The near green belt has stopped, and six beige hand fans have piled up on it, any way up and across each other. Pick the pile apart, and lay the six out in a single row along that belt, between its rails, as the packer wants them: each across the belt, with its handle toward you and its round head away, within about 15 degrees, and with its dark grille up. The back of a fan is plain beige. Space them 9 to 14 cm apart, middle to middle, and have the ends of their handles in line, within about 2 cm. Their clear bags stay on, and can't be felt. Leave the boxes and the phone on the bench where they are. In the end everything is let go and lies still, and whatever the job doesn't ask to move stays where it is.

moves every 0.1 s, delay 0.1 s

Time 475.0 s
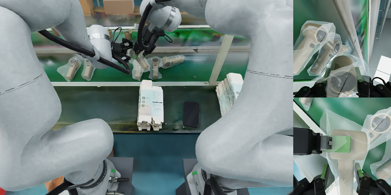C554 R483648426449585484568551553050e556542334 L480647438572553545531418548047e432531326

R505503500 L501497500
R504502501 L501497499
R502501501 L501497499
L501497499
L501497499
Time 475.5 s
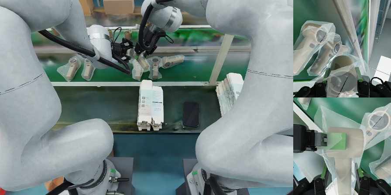C554 R485649425449585484569551552050e556542334 L480647438572553545530418548047e432531326

R502495501 L501497499
R505490502 L501497499
R512478505 L499498500
R519466507 L497498500499500501490
R517468506 L497498500
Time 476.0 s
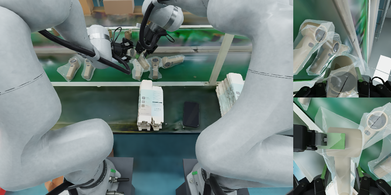C554 R487646426449585485569551552050e557542333 L480647438573552545530417548047e432531326

R520472510503495499500 L489501503499501505490
R521478512506491498500 L482504505498502509490
R523492515509485496525 L472508508497504515490
R526503518511481493525 L465511511495504520490
R526511520512478492523 L462513513495505522490
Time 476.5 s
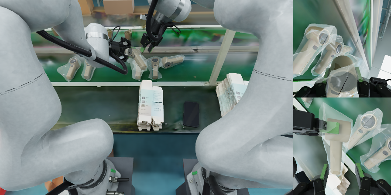C554 R495638429452587486565546561057e559539330 L475647439570557542537420548047e432531326

R525515523512477492514 L462513515495505523490
R523518525512476492505 L462514516495505523490
R523521527511476492500 L462515517495505523490
R522522527511475492500 L461516518495506523490
R522522528510475492500 L461518519495506523490
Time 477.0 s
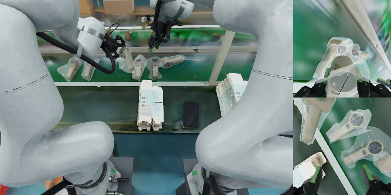C554 R505642434465593488549529583075e559541332 L462650442556576533559436549047e434532327

R521521528510474492500 L461520521495506522490
R521521529509474491500 L461521521494507521490
R521521529508474491500 L462521521493508521490
R521521529508474491500 L462520521492509520490
R521521529507474490500 L462519521492509520490
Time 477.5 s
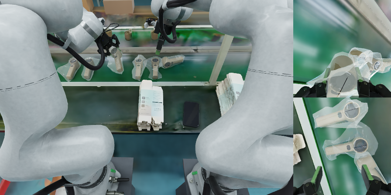C554 R514648440478597491522514597075e559545336 L448653446536590523577457547047e436535331

R522521529507474490500 L462519521492509520490
R521521529506475490500 L463519521492509519490
R519519527505477491500 L466519520492508518490
R515517524503481493500 L472517518493507515490
R512515522503484493500 L476516516493506513490
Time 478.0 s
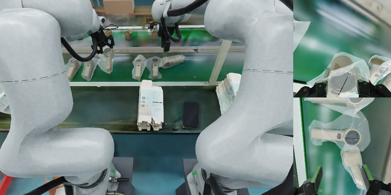C554 R523654446491599494492506600075e559550340 L435657451518598511589479541047e438541337

R510513520502487494500 L480515514494506511490
R509512519502488494500 L481513513495505510490
R507511517502490495500 L483512512496505509490
R506510516501491495500 L485512510496504508490
R505509515501494496500 L488511509497504507490
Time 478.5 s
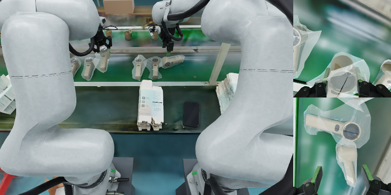C554 R526657450497600495477504597075e558554342 L429659453508600505592490537047e439546342

R505509514501494496500 L488511508497503507490
R505509514501494496500 L488511508496504507490
R505509514501494496500 L488510507496503507490
R503509513501495497500 L491510507497503506490
R502508512501497497500 L493509507498502505490
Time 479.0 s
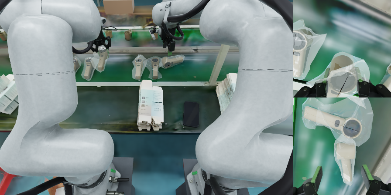C554 R528658451500600496470504595075e558555343 L426660454504600502593496535047e440548344

R501507510 L495509505499502504490
R500506510 L495508504499502504490
R500506510 L495508504499502504490
R500506510 L495508504499502504490
R500505509 L497507503499501503490
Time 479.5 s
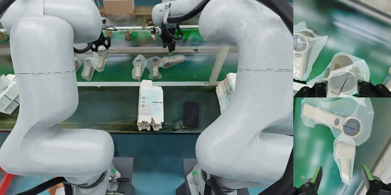C554 R529658452501600496469504595075e558556344 L425660455502600501594498534047e440549344

R500504507 L498506503
R500501505 L499503502
R501499502
hold
R500498499 L500498499
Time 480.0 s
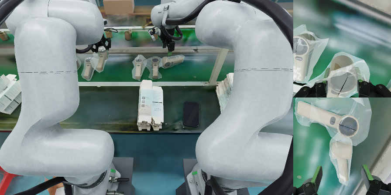C554 R529660454502600496468504595075e557559345 L424662456500600501594500534047e440552346

R500499498 L500498498
R500499498 L500499498
R500500498 L501499498
R500500498 L501499498
R500500498 L501499498
R500500498 L501499498
R500500498 L501499498
R500500498 L501499498
R500500498 L501499498
R500500498 L501499498
R500500498 L501499498
R500499498 L501499498
R500499498 L501499498
L501499498
L501499498
R500498499
R500498499
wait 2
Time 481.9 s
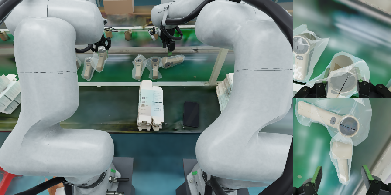C554 R529660454503600496468504595075e557559345 L424662456500600500594500534047e440551346

hold
hold
hold
hold
hold
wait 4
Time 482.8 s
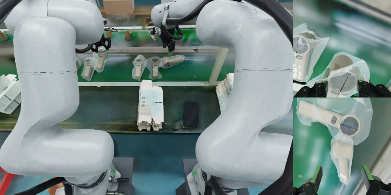C554 R529660454503600496468505595075e557559345 L424662456500600500594500534047e440551346

R499509501 L500507501
R498518501500500502500 L500513500501500500490
R498532502 L500523501
R498544504 L500531503503500500490
R499552506 L499540506503500500490
R500555507 L499546508503500500490
R500548508 L498543509
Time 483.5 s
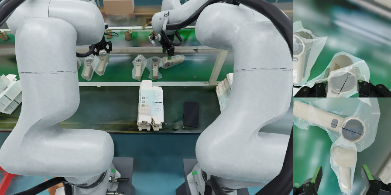C554 R528668452501600495468505595075e557561346 L425667454500600500594500534047e441552346

R501539508 L498538510
R501527509 L498527510
R501518510 L498519511
R500511511 L498511512503500499490
R500507511 L498507512503500499490
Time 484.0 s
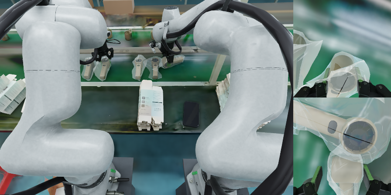C554 R528681451499600494469505595075e558567349 L425679453499600500594501533047e441557349

R501506511502500498460 L498506512503500499525
R501506511502500498460 L498506511502500499525
R501506511502500498460 L498506511502500499525
R500506509501500498460 L498506511502500499517
R500507507501500499460 L498507510502500499508
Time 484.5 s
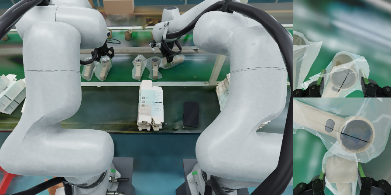C554 R529681453500600496468504595053e558567349 L425679454499600501594501533067e441557349

R500507504500501499460 L498507507
R501507502500501499460 L498506505
R501507501499501499460 L499503503
R501507501
R501507500
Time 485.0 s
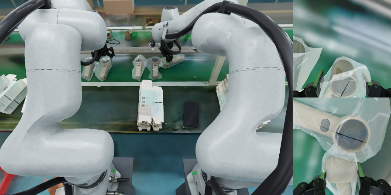C554 R528681454501600497468503595052e557568349 L424681457499600502594500534071e440560351

R500500500500500500490 L500500500500500500500
L500500500
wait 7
R500494500 L500494499
R500488500 L500488498
R499472499 L500471497
R499455499 L501456495
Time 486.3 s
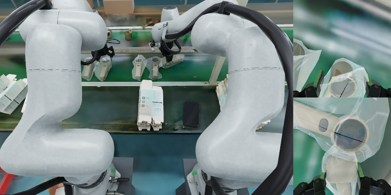C554 R528681455501600497468503595052e557568349 L424680458500600503594499534071e440559350

R491444496499505502490 L505445488501500498500
R483437492497509504490 L508441480502500495500
R470442486494515508490 L514447468504499492484
R462451483493519510490 L520455458505500489484
R457459482492522512490 L524461452507500488487
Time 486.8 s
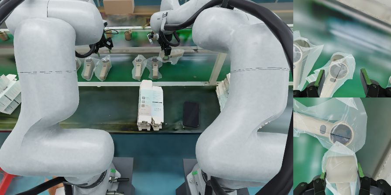C554 R524667456497600497478502597052e556564347 L426664459504600509594493535063e440551345

R456464482491523512490 L525464451509500487500
R455465482490523511490 L525466449509500487500
R455463483489523511490 L524466449509500488500
R454462483488523511490 L524465449510500488500
R454461484488522511490 L523465449510500489500
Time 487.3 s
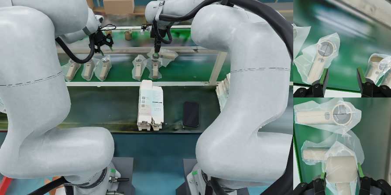C554 R508659452482598491506511599052e554562347 L435652449521596520590473534055e437536332

R454461484487522510490 L523465449510500489500
R455461484487522510490 L522466450510499489500
R454462484486522510490 L521466450510499489500
R454462485485522510490 L520467451510499490500
R454462485484521510490 L519468451510499490500
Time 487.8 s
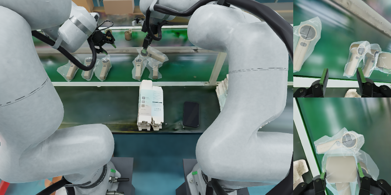C554 R492651448467593485532526591052e551562346 L445640438538587532583453530055e437525317

R454463486484520510490 L519468452510499490500
R453464486483520510490 L520468452509499490500
R452465487483520510490 L520468452509500490500
R454466487482519510490 L521469453508500490500
R457467488483517509490 L519471455507501490500
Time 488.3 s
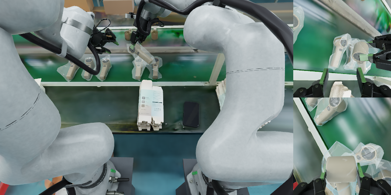C554 R476642444454586479551545573052e548562346 L452629428549575544574437524055e440519303

R466470490486513508490 L515477461506501492500
R471472492488511507490 L511483467504501494500
R475474492489509506490 L507489473503501496500
R478475492490507506490 L505493477501501497500
R480476492491505506490 L503494480
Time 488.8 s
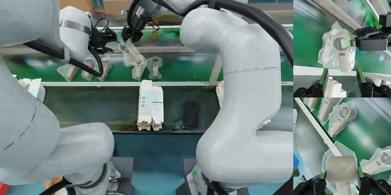C554 R465637441445580476560557556052e546564347 L457622420555568549569430519055e442516292

R482478493492504505490 L503495482501500498500
R485479494493503505490 L502495484
R486479494494503505490 L502497484
R486479494494503505490 L502498485
R486478493494503505490 L502498485
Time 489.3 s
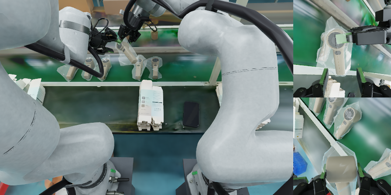C554 R461635441442577475561562548052e545566347 L458621419556566550568429519055e442516290

R488479494495502504490 L502498486
R490480494496501504490 L502498486
R492482495497500504490 L501498487
R494482495497500504490 L500498491
R494483495497500504490 L500498495
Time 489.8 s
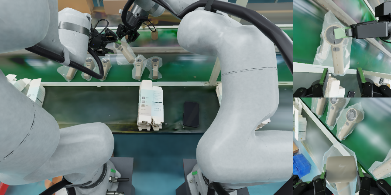C554 R459634440440576474562564545052e544566347 L458621416556566550567429519055e443515288

R494483495497499504490 L499499498
R496485496498499503490
R498489497 L498501502
R500495498 L499501503
R501499498 L500501503
